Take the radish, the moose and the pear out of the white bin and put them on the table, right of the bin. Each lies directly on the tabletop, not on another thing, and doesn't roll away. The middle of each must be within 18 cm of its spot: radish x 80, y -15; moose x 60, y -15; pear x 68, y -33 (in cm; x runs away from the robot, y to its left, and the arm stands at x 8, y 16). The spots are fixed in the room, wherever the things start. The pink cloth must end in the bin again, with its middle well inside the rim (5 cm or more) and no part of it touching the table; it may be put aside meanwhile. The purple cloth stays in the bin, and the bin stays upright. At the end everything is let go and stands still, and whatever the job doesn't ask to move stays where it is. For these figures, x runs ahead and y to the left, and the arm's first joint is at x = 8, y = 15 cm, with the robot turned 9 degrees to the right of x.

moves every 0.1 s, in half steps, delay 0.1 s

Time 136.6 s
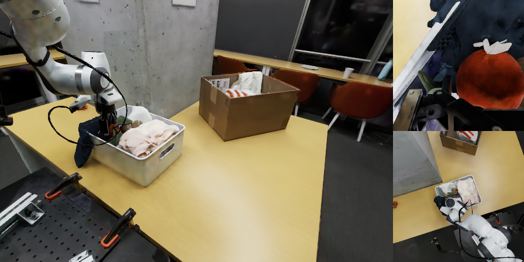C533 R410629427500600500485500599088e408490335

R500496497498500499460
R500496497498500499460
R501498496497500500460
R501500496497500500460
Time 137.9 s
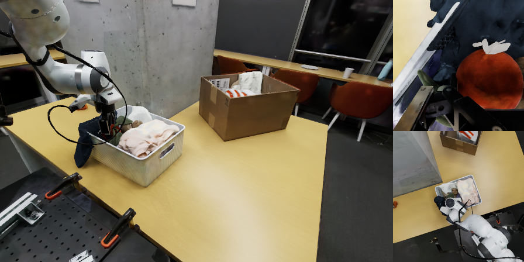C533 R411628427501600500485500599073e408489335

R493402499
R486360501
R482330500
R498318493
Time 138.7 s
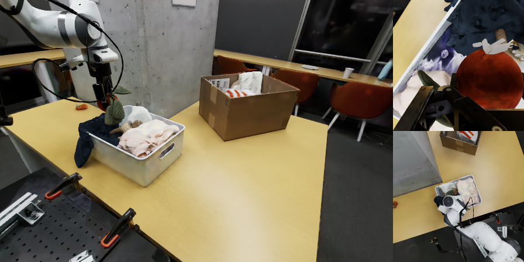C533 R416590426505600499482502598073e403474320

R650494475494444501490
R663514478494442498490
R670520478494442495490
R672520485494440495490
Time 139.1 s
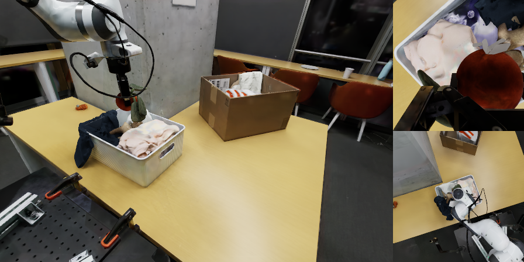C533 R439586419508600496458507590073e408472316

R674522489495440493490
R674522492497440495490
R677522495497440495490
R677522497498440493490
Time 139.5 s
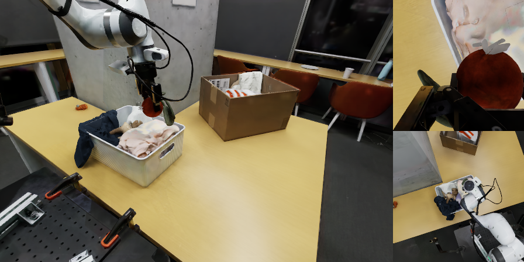C533 R465587413514599494435513575073e415475315

R681524500499440492490
R682526501501440493490
R684526502501440493490
R685534504499436492490
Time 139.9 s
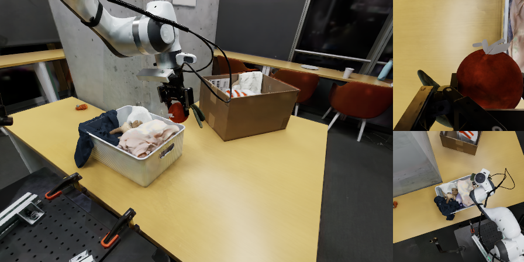C533 R491589407519598494418519554073e424479315

R685540504500432490490
R667572507502440491490
R650598512503448493490
R614638518504466495490
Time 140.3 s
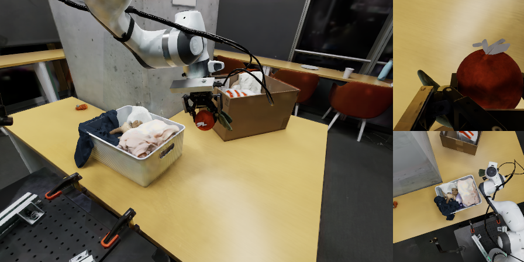C533 R516594402523597497407523527073e434488315

R585668525505478497490
R554686531505486497490
R535694533507490498490
R526686534508492496490
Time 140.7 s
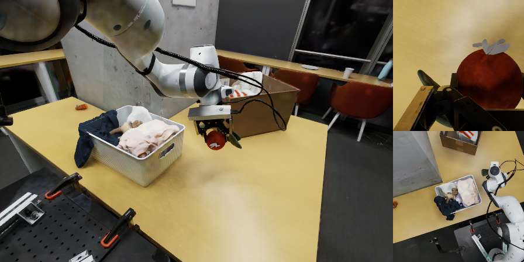C533 R526620401523597498404523518073e443504319

R523674532507494495490
R523644532507496495490
R523622532508498494490
R524590530508498494490
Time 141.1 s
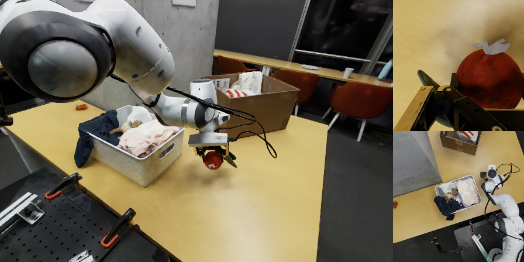C533 R526641401522597499404522516073e447517323

R524568527508498494490
R523542526508498494490
R521524525508498494490
R518514522507498495490
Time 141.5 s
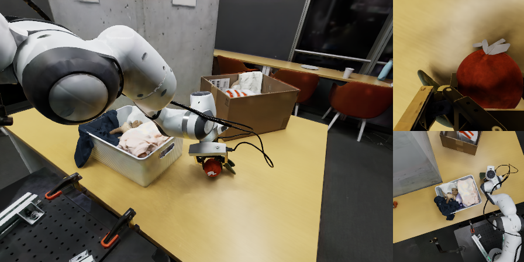C533 R527650402523597499404523516073e448526325

R516510518507498495490
R513512516507498495490
R510512513505498497490
R506512508
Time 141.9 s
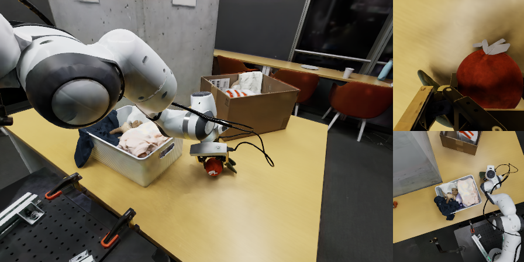C533 R528650404524597501404524516073e448528325

R503508505
R503502503
hold
hold
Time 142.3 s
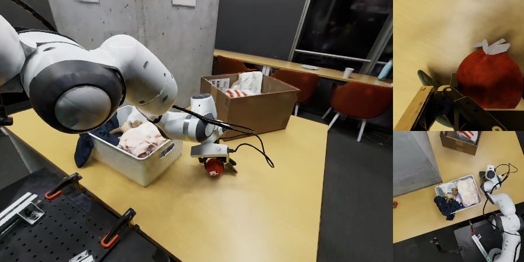C533 R529651405525597502404525516073e448530325

hold
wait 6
R497500497500500500515
R497500497500500500515
R497500497500500500515
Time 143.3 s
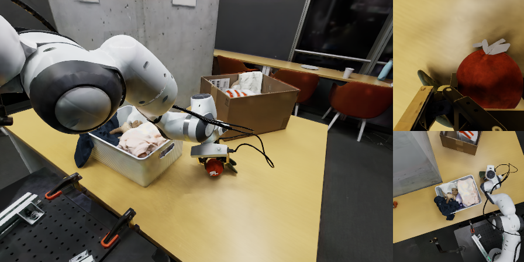C533 R529651405525597502404525516076e448530325

R497500497500500500510
hold
hold
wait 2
R500496500
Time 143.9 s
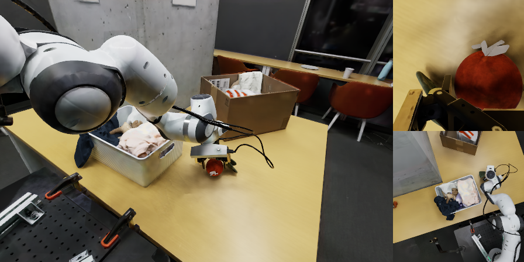C533 R529652405525597502404524516088e448530325

R500496500
R500496500
R498496499
R491468498
R484440497
R475392495
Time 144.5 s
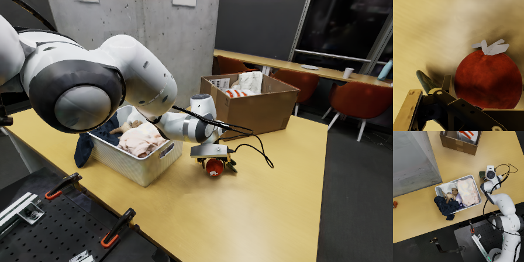C533 R529651405525597503404525516088e448528325

R468352492
R465324487
R460310480496504505500
R445312476495504506500
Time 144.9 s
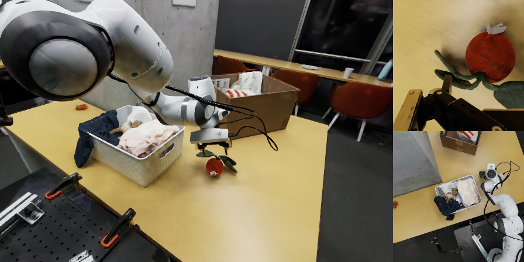C533 R529631407528596505405527515088e445514323

R432318479495504509500
R396346488497510507500
R365372498495516506500
R332416510492524501500
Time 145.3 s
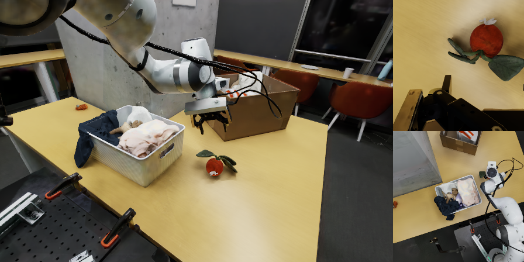C533 R522605407530595503406529516088e438495319

R310448521490530497500
R305474527488532493500
R314488526486530489500
R325492525486530489500
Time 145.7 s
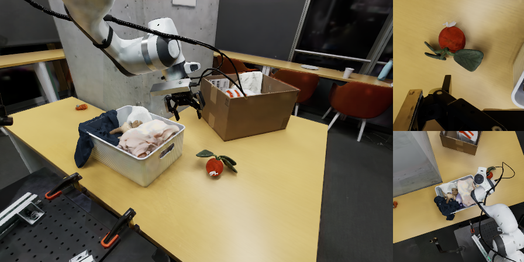C533 R495597413531595497409530527088e425484320

R334492527487530487500
R340490529489530486500
R341490533489530486500
R340490538489530486500
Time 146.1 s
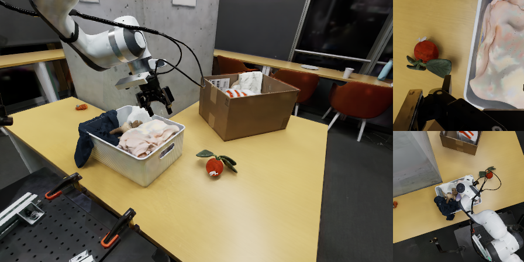C533 R467597418534593487415537537088e413481325

R342488542489528486500
R360492546491528485500
R373502549490528487500
R411524543492520491500
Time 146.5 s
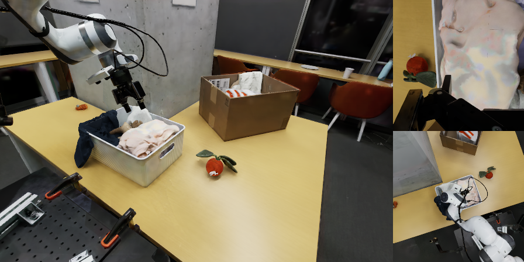C533 R440595422539589478424545547088e403482330

R441542537494514498500
R474540528496510499500
R494528521496508502500
R500512518496506502500
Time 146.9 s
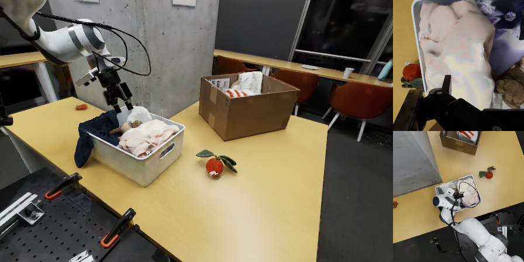C533 R432600424540588475427547549088e399486334

R500502518
R497498516
R496500515
R495502516
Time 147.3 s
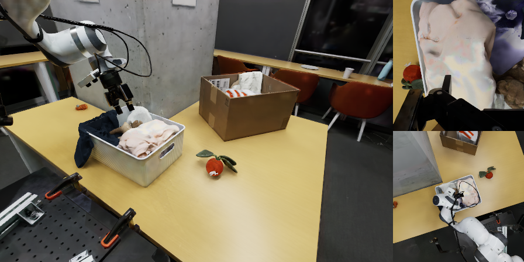C533 R433600424540588474428548550088e400487335

R492502516
R494498513
R495496509
R497496503
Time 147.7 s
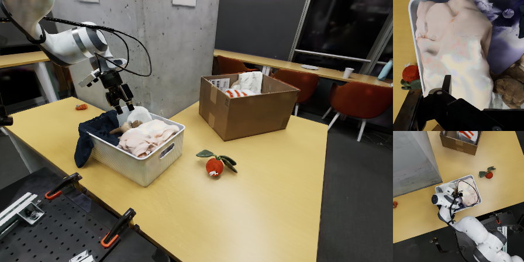C533 R433601427540588473428548550088e400490337

hold
R498498496
R499500494
R501500496
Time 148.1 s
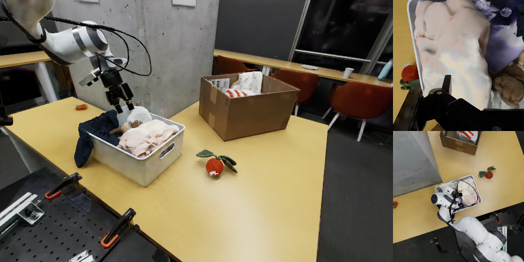C533 R432601427539588473428548550088e400490337

R501498496
R501498496
R500498497
R498498496
R498498496
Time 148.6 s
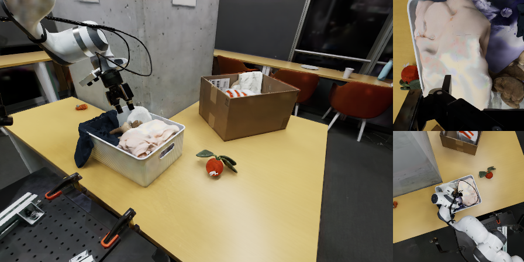C533 R432601427539588473428548550088e400490337

R500498497
R500498497
R501498496
R509522489501500498481
R520544482501500498481
R533572475501500498484
R543592476504498498494
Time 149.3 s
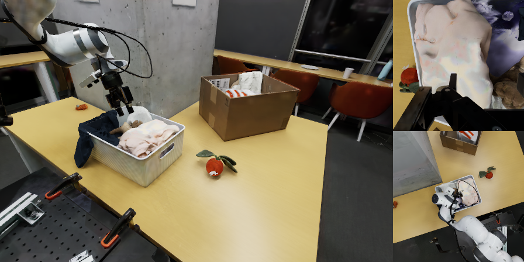C533 R433604424538588471427548549069e401490338

R545592483
R541584487505498497500
R534566497505498494500
R529552503506498492500
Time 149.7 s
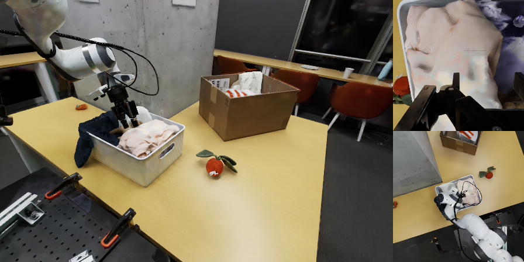C533 R438616419536589470427546549069e404492338

R522534510506498492500
R517522514506498492500
R514514514506498492500
R513510516506498492500
